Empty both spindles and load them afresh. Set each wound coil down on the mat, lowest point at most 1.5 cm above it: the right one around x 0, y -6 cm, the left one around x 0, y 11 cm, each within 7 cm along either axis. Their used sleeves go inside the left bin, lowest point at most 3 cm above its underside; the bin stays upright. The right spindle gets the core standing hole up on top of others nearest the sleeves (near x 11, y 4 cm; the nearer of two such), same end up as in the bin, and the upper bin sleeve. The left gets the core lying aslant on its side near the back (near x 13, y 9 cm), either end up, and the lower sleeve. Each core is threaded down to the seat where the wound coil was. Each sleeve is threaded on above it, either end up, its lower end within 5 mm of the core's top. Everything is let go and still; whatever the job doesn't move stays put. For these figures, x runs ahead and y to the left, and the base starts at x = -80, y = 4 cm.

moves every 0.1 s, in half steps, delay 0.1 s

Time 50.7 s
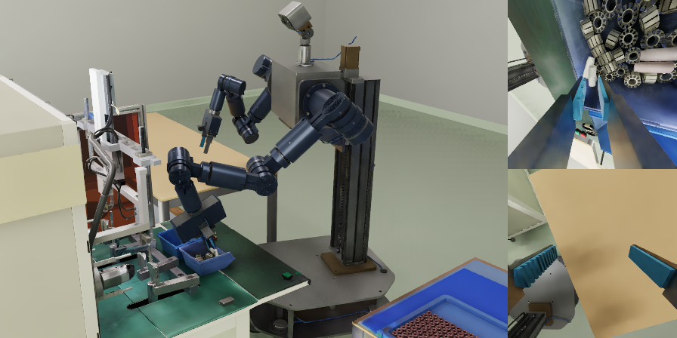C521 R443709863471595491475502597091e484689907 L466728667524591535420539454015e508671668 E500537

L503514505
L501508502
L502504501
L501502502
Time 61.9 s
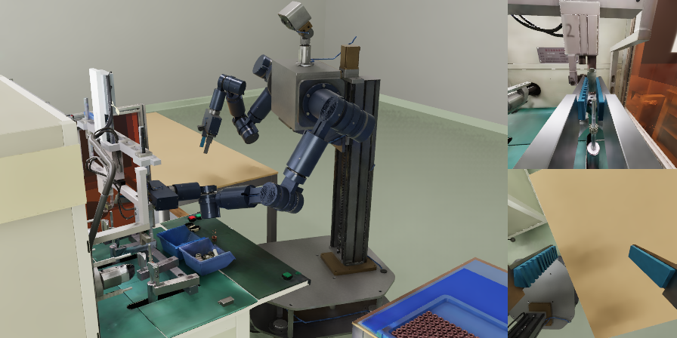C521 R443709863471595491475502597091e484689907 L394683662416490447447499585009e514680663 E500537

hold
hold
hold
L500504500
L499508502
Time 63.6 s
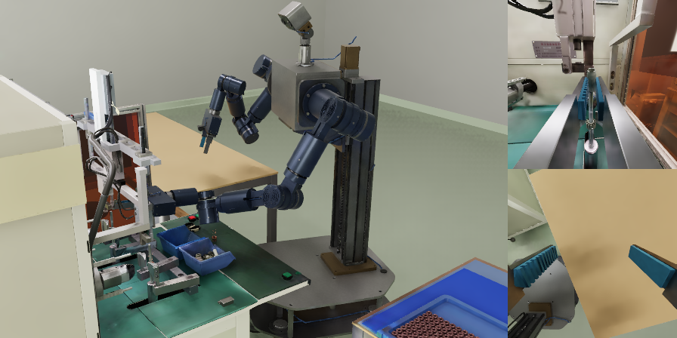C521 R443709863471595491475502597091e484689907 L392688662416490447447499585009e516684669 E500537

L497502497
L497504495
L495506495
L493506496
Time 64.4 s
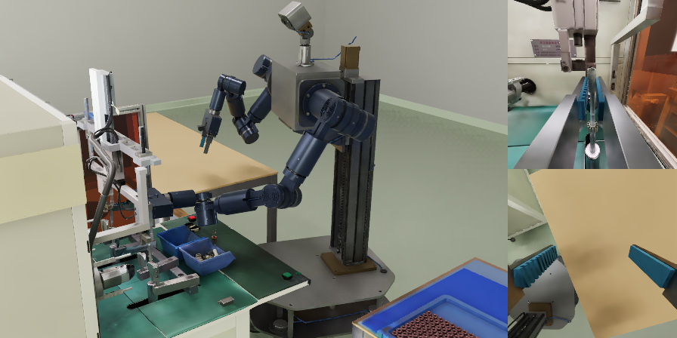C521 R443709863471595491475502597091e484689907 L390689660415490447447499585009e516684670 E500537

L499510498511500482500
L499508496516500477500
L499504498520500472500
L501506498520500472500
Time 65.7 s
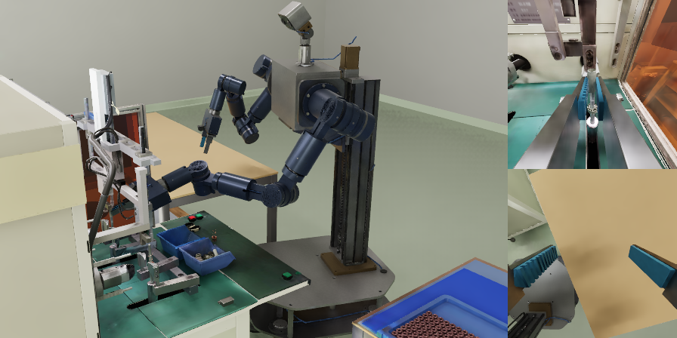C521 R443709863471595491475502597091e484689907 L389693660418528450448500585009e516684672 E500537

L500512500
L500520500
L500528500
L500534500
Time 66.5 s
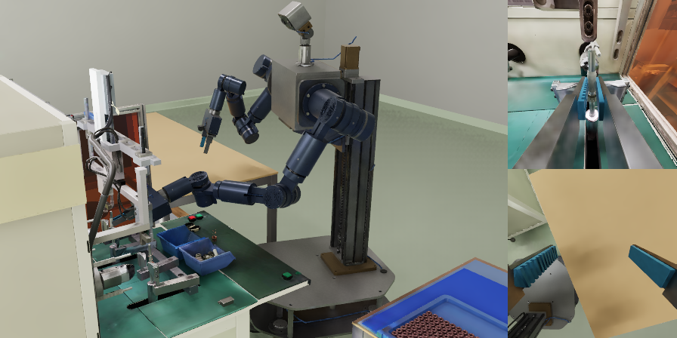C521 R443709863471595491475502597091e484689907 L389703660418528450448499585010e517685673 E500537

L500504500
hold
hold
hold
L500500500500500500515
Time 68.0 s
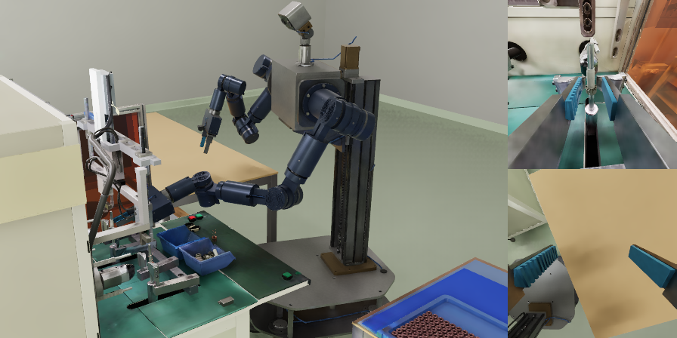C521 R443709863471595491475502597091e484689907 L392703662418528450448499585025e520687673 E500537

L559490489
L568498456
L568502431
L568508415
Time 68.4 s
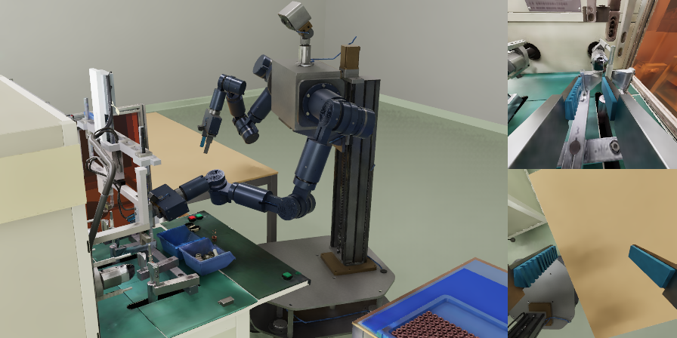C521 R443709863471595491475502597091e484689907 L407701655418528450448499585025e532693665 E500537

L568508406498500501500
L569508403
L568508406
L570506407
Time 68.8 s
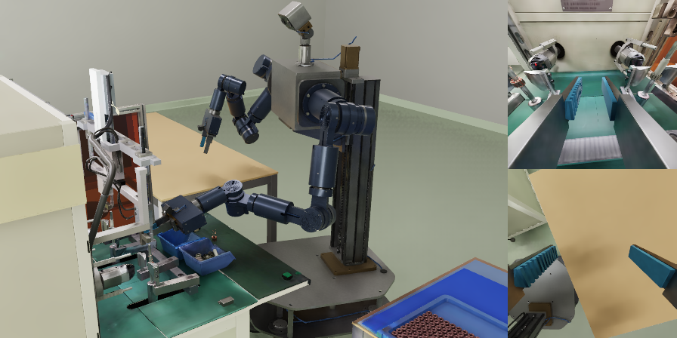C521 R443709863471595491475502597091e484689907 L422702634418527449448500585025e549695649 E500537

L571506405
L557510412
L540516422499500502500
L515520438
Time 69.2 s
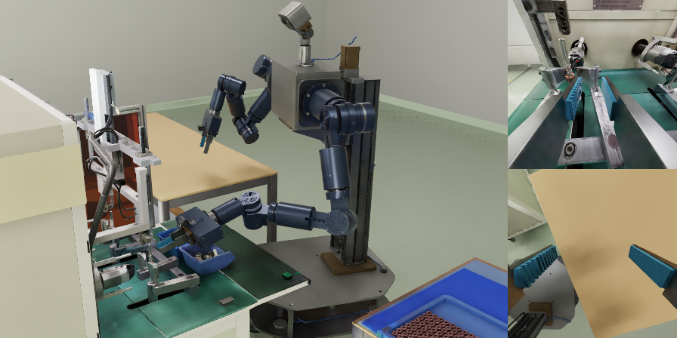C521 R443709863471595491475502597091e484689907 L434704615418526450447498585025e562691638 E500537

L492524452
L478518467
L473512478
L479506486
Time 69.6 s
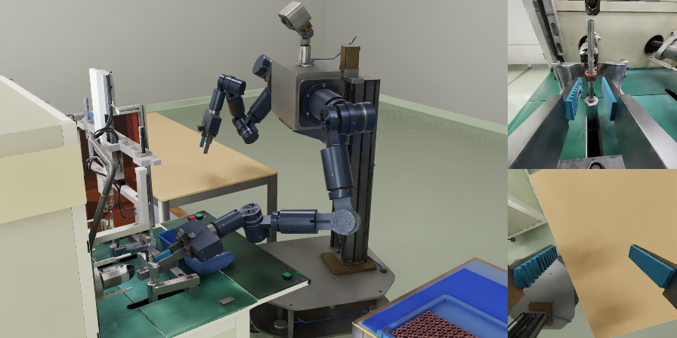C521 R443709862471595491475502597091e484689907 L432708607418526449447499585025e564689635 E500537

L484502490
L489500493
L493500496
hold
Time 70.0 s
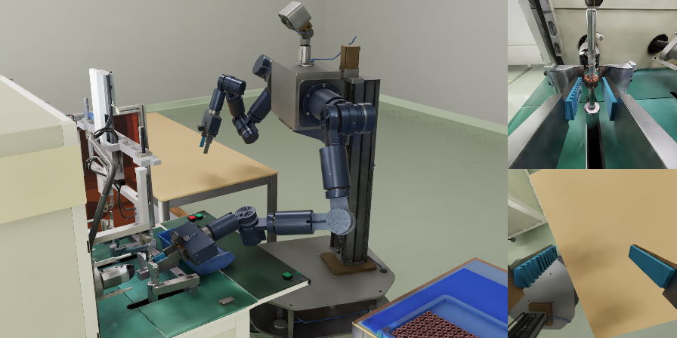C521 R443709862471595491475502597091e484689907 L428709605418526449447499585025e561689635 E500537

hold
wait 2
L500500500500500500495
L500500500500500500495
L500500500500500500490
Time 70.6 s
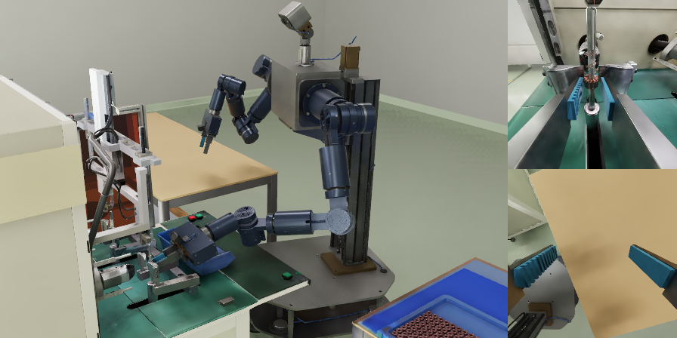C521 R443709862471595491475502597091e484689907 L428709605418526449447499585021e561689635 E500537

L500500500500500500490
L500500500500500500492
L500500500500500500495
L500500500500500500495
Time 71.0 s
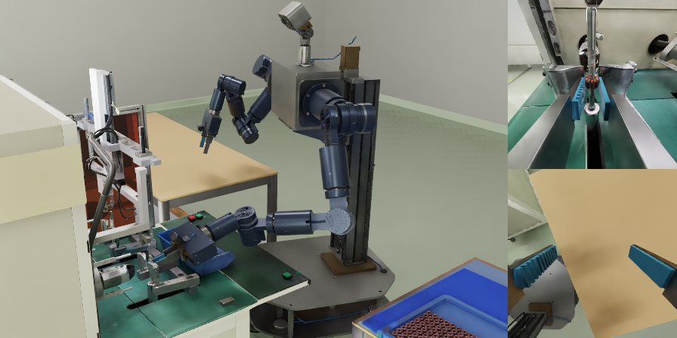C521 R443709862471595491475502597091e484689907 L428709605418526449447499585017e561688635 E500537

L500494500500500500505
L500488500
L500474500
L500464500
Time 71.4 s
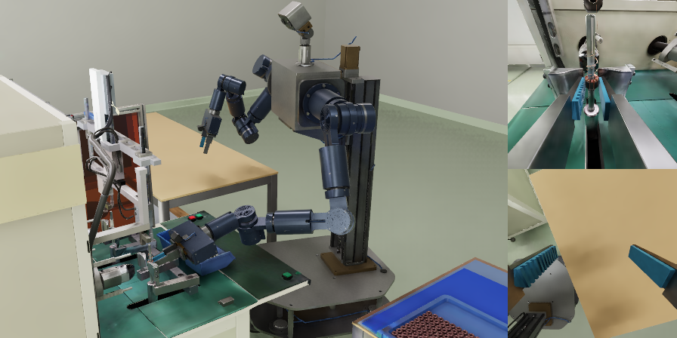C521 R443709862471595491475502597091e484689907 L428706605418526449447499585017e561687634 E500537

L500454500
L500448500
L500448500
L500450500
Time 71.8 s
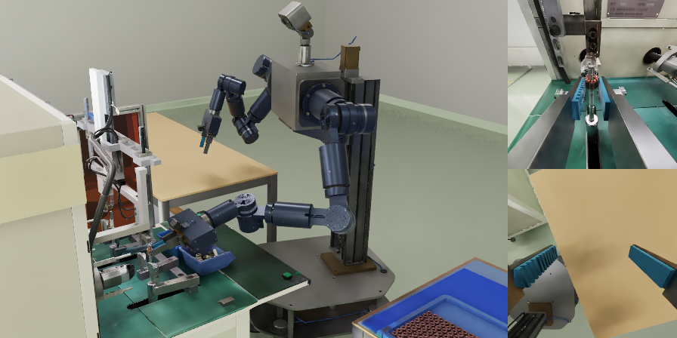C521 R443709862471595491475502597091e484689907 L428695605418526449447499585017e560684630 E500537

L501456498
L500462500
L507472506
L514480508
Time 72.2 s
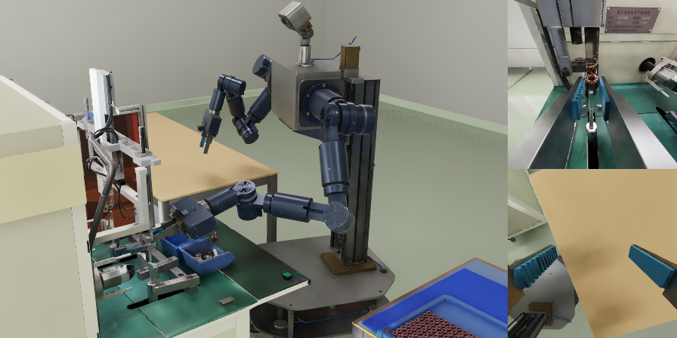C521 R443709862471595491475502597091e484689907 L428687606418525449447499585017e559681627 E500537

L531494523499502498500
L548506538499504496500e538512506
L565524553502510492500e557510503
L576534566505516489500
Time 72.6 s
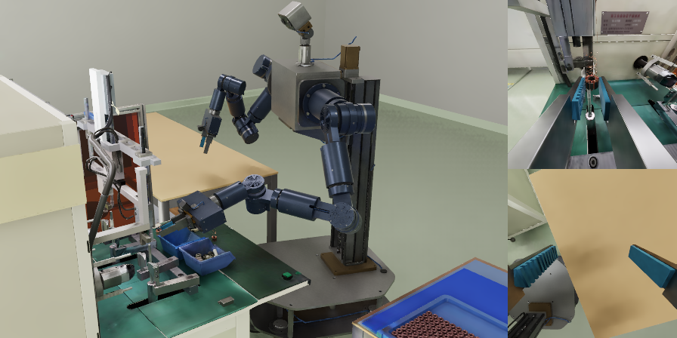C521 R443709863471595491475502597091e484689907 L438688614416528453451500587017e567680626 E500537

L581544576505520483500
L581552577505524481500
L581550577505526481500
L584550580503526480500
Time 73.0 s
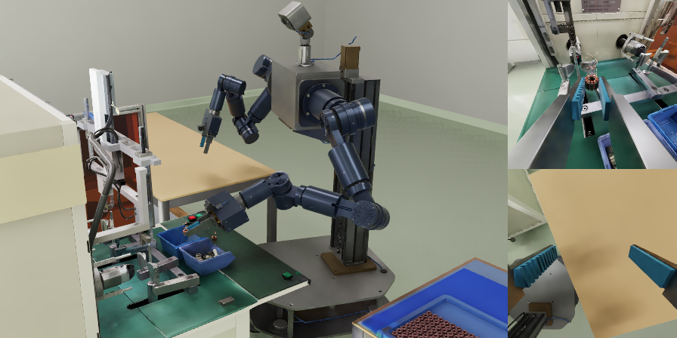C521 R443709863471595491475502597091e484689907 L455696630414540469467502594017e580673620 E500537

L584550582505526481500
L582548582506526479500
L582550580501526480500e353252384
L595548569498528479500e390326439
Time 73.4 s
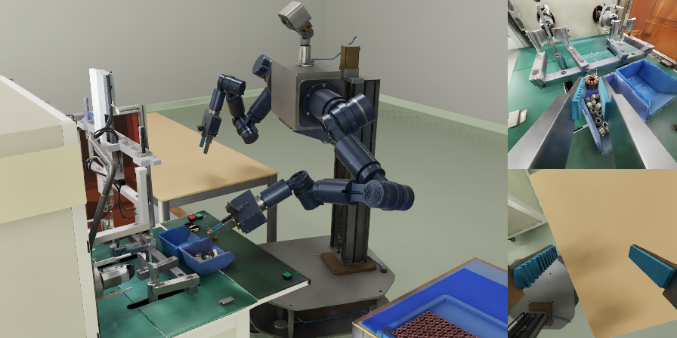C521 R443709862471595491475502597091e484689907 L470707649416552487484499599017e580653609 E500537

L590558557498522483500e461438483
L568562549499516489500
L546570539502508494500
L533570525
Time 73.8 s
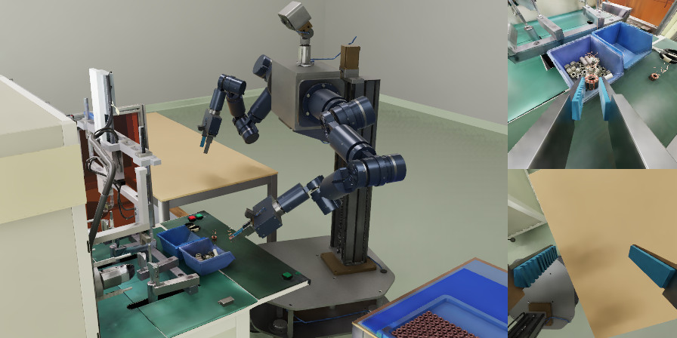C521 R443709863471595491475502597091e484689907 L484720659420560497496500600017e572643605 E500537

L522562518e546566522
L515550512e548554521
L511538505
L504526501
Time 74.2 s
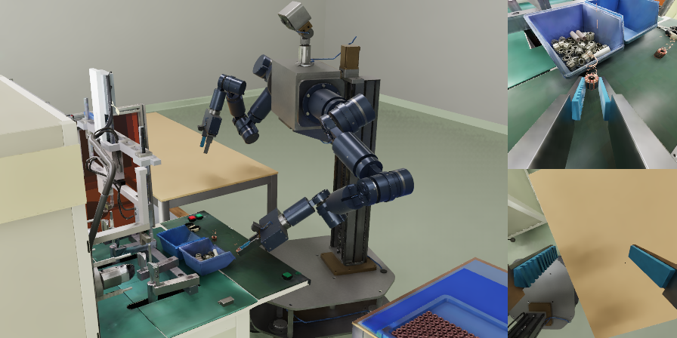C521 R443709863471595491475502597091e484689907 L488731662420560497496500600017e579654609 E500537

L500516500
L499508502e530516512
Le528512510
L506504502
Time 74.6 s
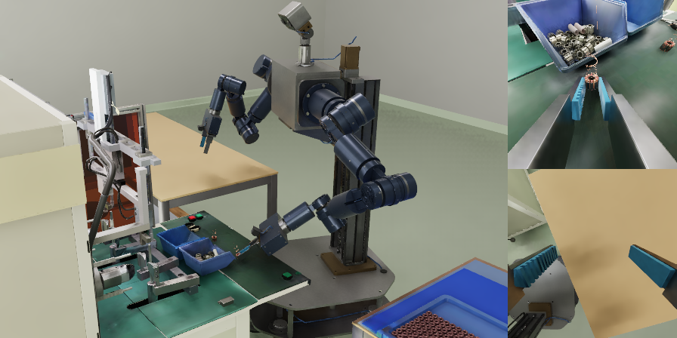C521 R443709863471595491475502597091e484689907 L488733662420560497497501600017e582657610 E500537

hold
hold
hold
L500500500500500500514
L500500500500500500505
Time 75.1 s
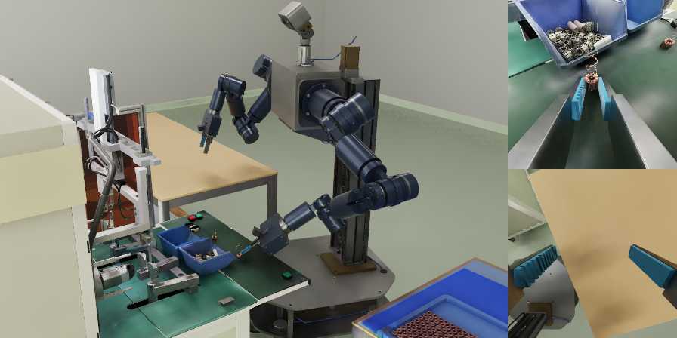C521 R443709863471595491475502597091e484689907 L488733662420560497497501600021e583658611 E500537

L498500499500500500495
hold
hold
hold
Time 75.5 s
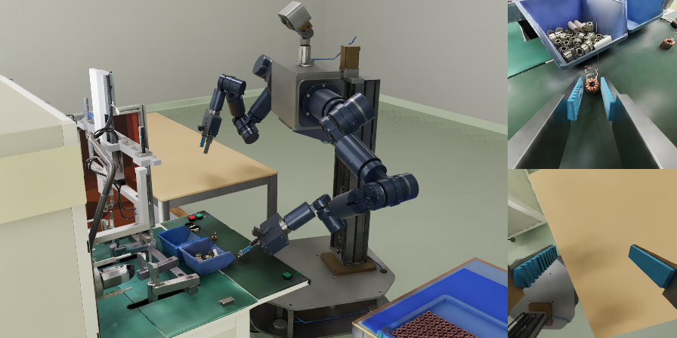C521 R443709863471595491475502597091e484689907 L488733662420560497497501600022e583657610 E500537

hold
L502494499
L504488499
L506468500
L506448500
L501436498502496494500e459446477
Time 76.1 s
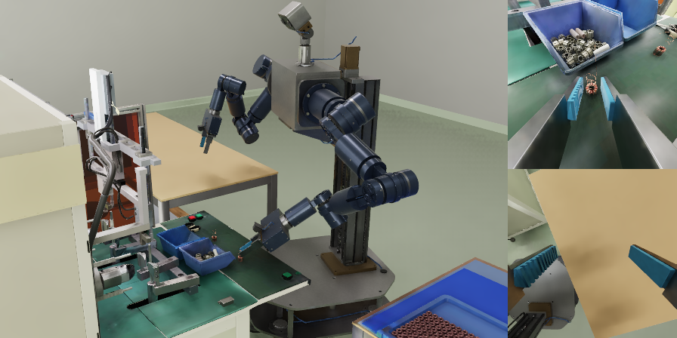C521 R443709863471595491475502597091e485689907 L489726662420560497497500600022e580652608 E500537

L495430495505492491500e436424477
L478454482511484489500
L480472488506486487500
L479478492509482482500
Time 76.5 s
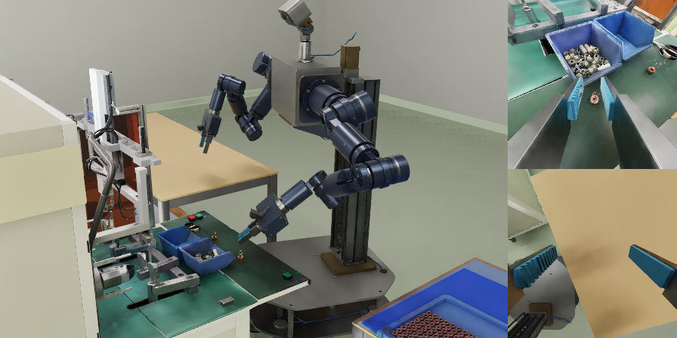C521 R443708862471595490475502597091e489685909 L487717660425566494488496599022e572643606 E500537

R499506502 L487484494508484486500
R501512502 L474488489512476478500
R499516502 L461500481519464466500
R499516502 L451494481524460465500
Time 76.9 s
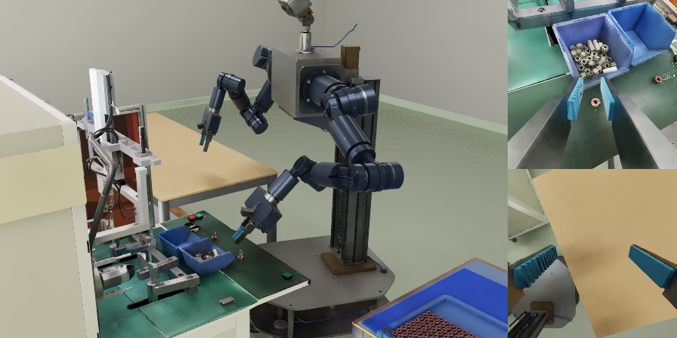C521 R443707862471595491475502597091e493680912 L482716657442580488467490594022e566647610 E500537

R500516500 L451494481524460465500e423540533
R500512500 L451494481522460465500e420542543
R500508500 L456500486524458465500
R500504500 L452496485522460465500
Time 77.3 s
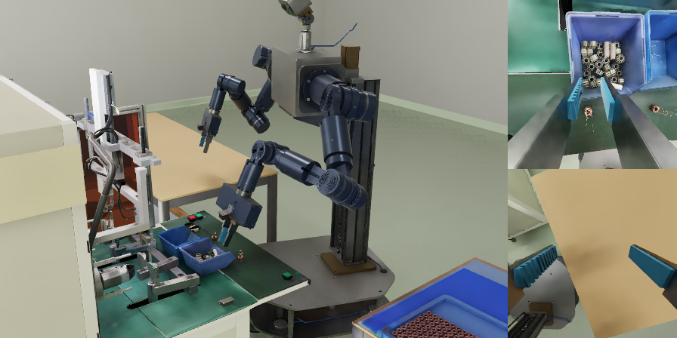C521 R443709862471595491475502597091e495679912 L474717653467594488440489579022e551652616 E500537

L455496484523462463500
L458500487521466468500e423494541
L462510486517468474500e433498542
L474522495513478481500
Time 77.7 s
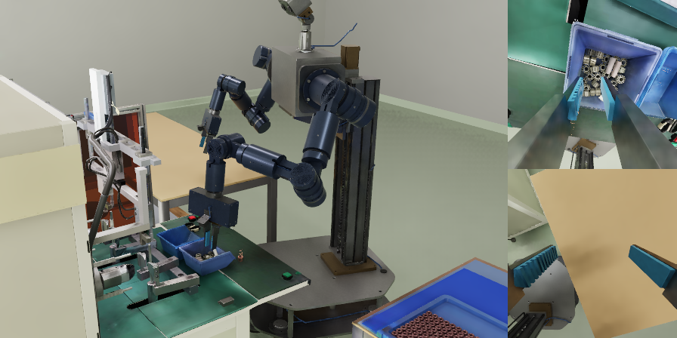C521 R443709862471595491475502597091e495679913 L465718648494600498418496558022e533651623 E500537

L484530498507488489500
L492526500503494495500
L498516501
L499508502
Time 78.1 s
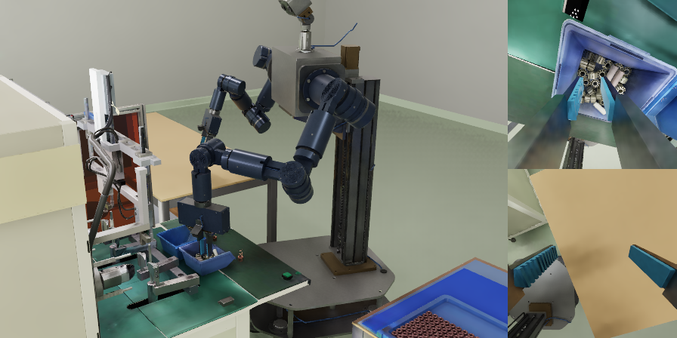C521 R443709863471595491475502597091e496679913 L463724648502600503414500550022e527651627 E500537

hold
hold
hold
L500504500
L500510500
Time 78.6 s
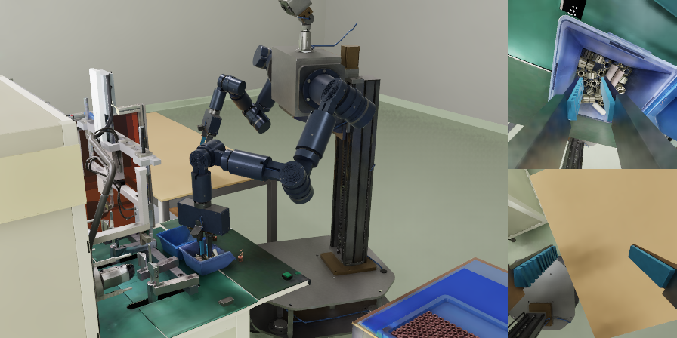C521 R443709863471595491475502597091e496679913 L463725648502600503414500550022e527652628 E500537

L501520502500496500500
L503530505500494500500
L503528505
L503522503500496500500
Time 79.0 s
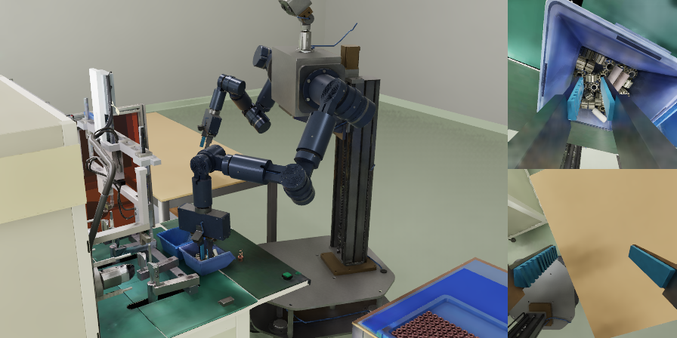C521 R443709863471595491475502597091e496679913 L463730649502600503412500548022e528654629 E500537

L502514501
L500510500
L499506502
L501504502
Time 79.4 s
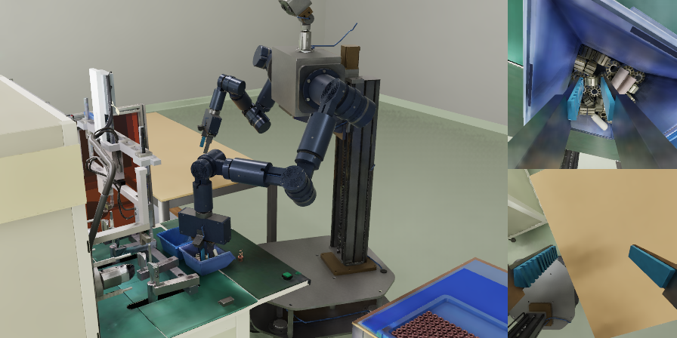C521 R443709863471595491475502597091e496679913 L463733649502600503412500547022e528655629 E500537

hold
hold
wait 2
L500500500500500500495
L500500500500500500495
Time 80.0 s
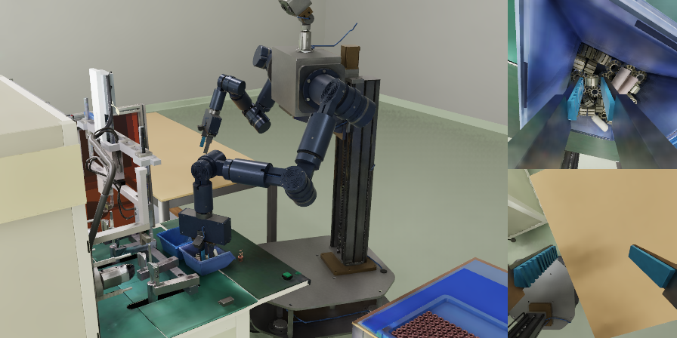C521 R443709863471595491475502597091e496679913 L463733649502600503412500547019e528656629 E500537

L500498500500500500491
L500498500500500500491
L500500500500500500493
L500500500500500500495
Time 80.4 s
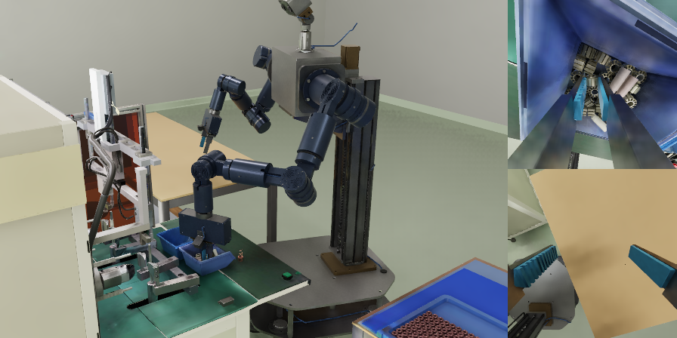C521 R443709863471595491475502597091e496679913 L463733649502600503412500547014e528656629 E500537

L500498500500500500495
L500498500500500500505
hold
hold
